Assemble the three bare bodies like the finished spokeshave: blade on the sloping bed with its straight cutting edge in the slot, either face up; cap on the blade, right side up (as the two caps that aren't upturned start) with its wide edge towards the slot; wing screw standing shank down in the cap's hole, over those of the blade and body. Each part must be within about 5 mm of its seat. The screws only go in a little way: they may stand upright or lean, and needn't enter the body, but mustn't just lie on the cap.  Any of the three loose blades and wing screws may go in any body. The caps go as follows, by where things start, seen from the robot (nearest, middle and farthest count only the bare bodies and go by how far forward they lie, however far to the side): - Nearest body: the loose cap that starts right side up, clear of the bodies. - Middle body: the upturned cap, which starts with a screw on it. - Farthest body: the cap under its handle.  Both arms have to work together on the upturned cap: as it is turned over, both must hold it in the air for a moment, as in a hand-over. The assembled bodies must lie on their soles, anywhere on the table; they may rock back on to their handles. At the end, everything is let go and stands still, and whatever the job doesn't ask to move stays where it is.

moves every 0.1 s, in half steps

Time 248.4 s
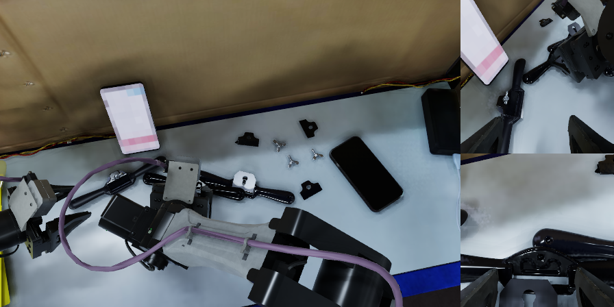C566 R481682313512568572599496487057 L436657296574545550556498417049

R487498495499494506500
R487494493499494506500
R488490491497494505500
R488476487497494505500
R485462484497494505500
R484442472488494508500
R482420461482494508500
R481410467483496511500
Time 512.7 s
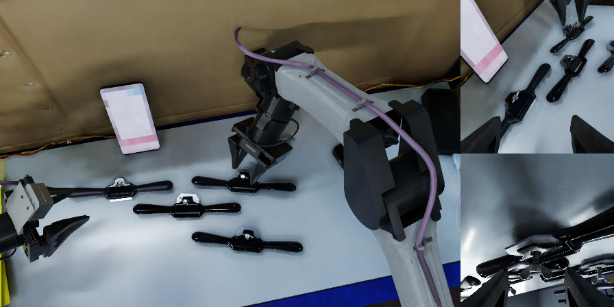C566 R507679316465584458572495431042 L435657295574544550557498418053

R515402497
R532390495
R545380491507500504500
R549388492509500504500
R547410492508500502500
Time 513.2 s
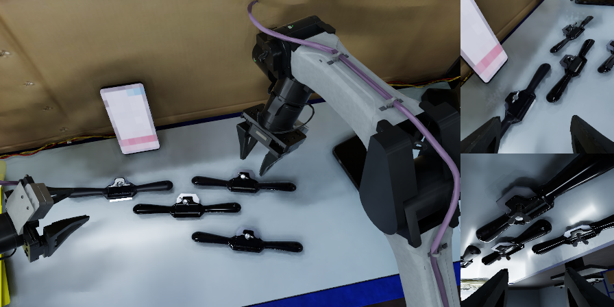C566 R511663315464583458571495430042 L435657295574544550557498418053

R533446489
R523470487
R517480489
R515478495504496499500
R513476497506496499500
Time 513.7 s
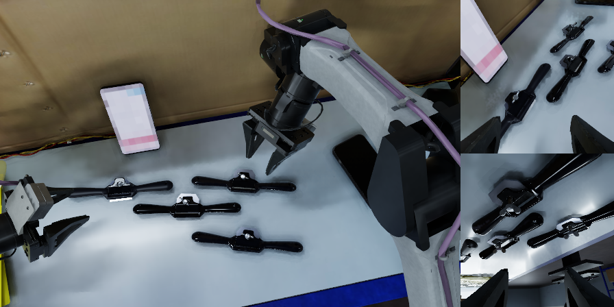C566 R513661313464583457571494430042 L435657295574544550557498418053

R513476497506496499500
R513476499506496499500
R513476499506496499500
R513476499506496499500
R512476501508496500500
R512476501508496500500
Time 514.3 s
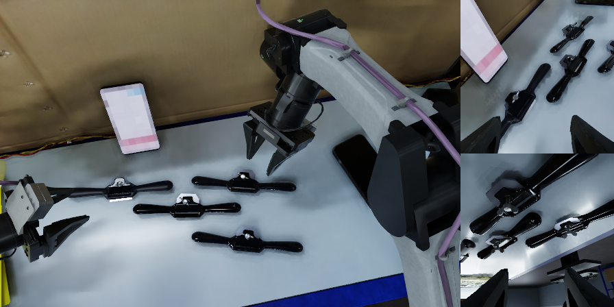C566 R513661313465583456571494430042 L435657295574544550557498418053

R512478501508498502500
R510478500506498501500
R510478500506498501500
R510480502506498501500
R510480502506498501500
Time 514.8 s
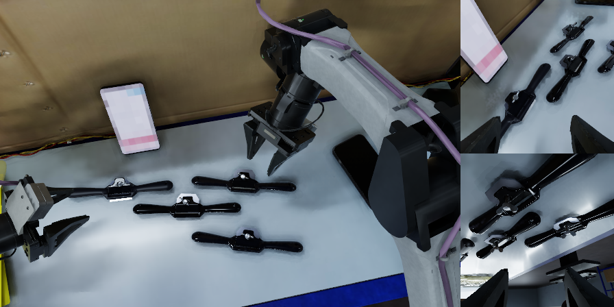C566 R513661313465583456572494431042 L435657295574544550557498418053

R510480502506500501500
R510480502506500501500
R510480502506500499500
R510480502506500501500
R510480502506500501500
R510480502506500501500
R510480502506500501500
R510480502506500501500
R508482502
R506490501
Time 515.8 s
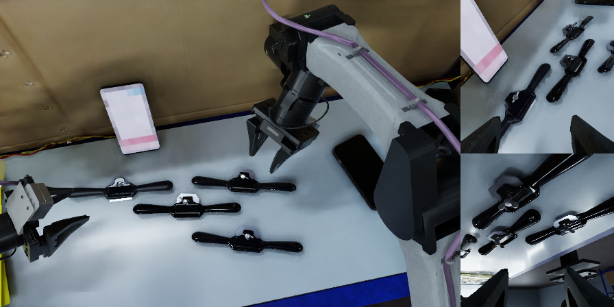C566 R514658313464584459572497430042 L435657295574544550557498418053

hold
R500504498
R500506498
R500504498
R500506498
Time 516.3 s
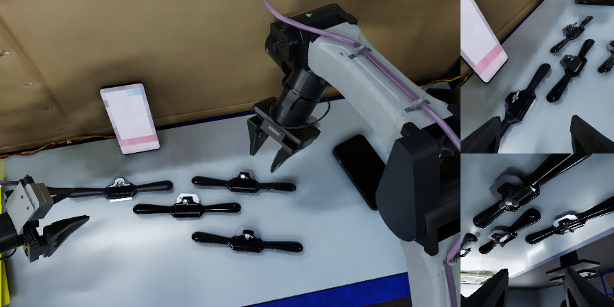C566 R514658313464584459572497430042 L435657295574544550557498418053

R500504500
R500504500
R500504500
R500504500
R500504500
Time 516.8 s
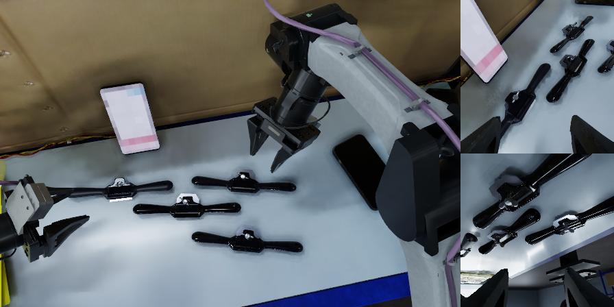C566 R514658313464584459572497430042 L435657295574544550557498418053

R500504500
R500504500
R500504500
hold
